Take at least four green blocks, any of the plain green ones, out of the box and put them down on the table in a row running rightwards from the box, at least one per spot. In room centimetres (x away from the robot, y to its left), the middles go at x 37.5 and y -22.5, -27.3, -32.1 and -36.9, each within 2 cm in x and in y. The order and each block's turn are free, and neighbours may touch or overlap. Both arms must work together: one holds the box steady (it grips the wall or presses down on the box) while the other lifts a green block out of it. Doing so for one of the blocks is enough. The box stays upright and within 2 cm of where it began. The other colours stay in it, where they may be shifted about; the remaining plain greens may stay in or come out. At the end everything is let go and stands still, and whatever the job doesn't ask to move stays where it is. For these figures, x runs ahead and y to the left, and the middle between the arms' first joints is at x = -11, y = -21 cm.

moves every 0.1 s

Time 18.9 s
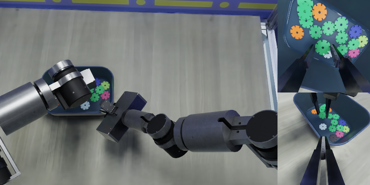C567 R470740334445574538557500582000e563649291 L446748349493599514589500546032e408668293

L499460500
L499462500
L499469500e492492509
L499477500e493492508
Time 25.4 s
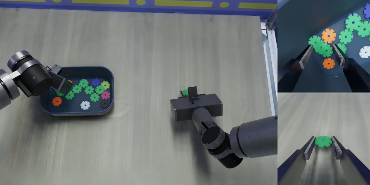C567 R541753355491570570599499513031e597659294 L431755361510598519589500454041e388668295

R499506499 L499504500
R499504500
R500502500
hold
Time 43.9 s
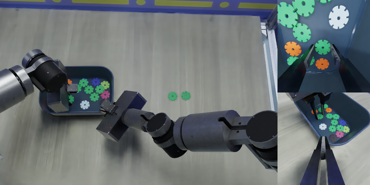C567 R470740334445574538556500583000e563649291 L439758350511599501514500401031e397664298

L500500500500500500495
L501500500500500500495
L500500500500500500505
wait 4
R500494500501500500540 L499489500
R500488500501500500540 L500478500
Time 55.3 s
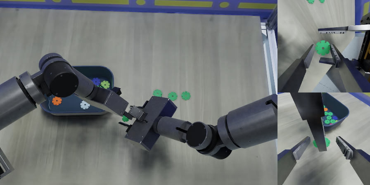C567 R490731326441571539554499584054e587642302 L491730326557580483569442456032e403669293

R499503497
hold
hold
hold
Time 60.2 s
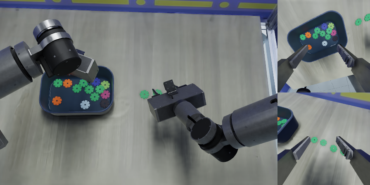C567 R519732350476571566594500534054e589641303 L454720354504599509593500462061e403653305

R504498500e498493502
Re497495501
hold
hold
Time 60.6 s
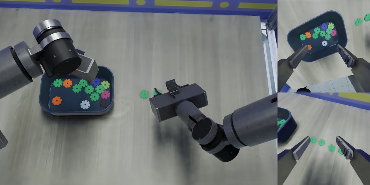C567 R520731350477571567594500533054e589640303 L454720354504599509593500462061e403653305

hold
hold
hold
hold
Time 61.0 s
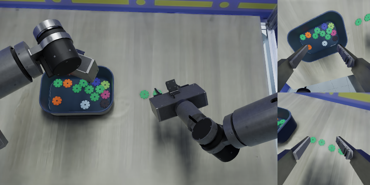C567 R520731350477571567594500533054e589640303 L454720354504599509593500462061e403653305

hold
hold
hold
hold
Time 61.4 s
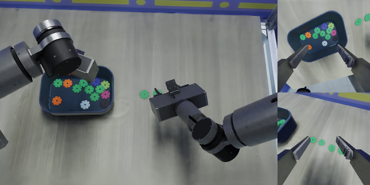C567 R520731350477571567594500533054e589640303 L454720354504599509593500462061e403653305

hold
hold
hold
hold
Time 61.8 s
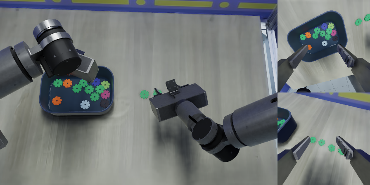C567 R520731350477571567594500533054e589640303 L454720354504599509593500462061e403653305

done
